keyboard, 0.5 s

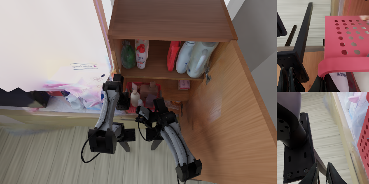R -16 869 261, -83 55 4, 15 15 98, 12. L -71 828 332, 31 95 -2, 6 0 100, 4. Camera 972, -1 89 46, 100 1 0

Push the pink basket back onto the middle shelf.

R> a2 f6 w9 i3 q2 x1 L> x4
